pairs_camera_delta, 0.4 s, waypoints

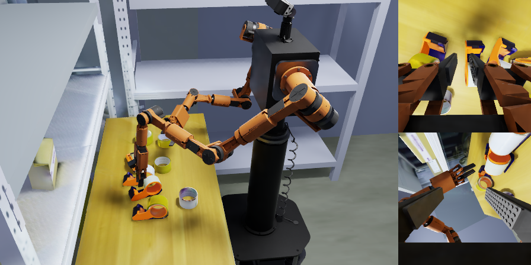R -147 33 1628, -37 72 -59, 40 69 60, 72. L -258 214 1553, -13 81 57, -39 -57 72, 22. Camera 1173, 0 -83 -56

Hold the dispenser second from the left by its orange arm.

R: position x=+0 y=+0 z=+0 rotation rx=+0.0 ry=+0.0 rz=+0.0 grip=+1 | L: position x=-1 y=+10 z=+22 rotation rx=+0.0 ry=-0.2 rz=+0.0 grip=+2
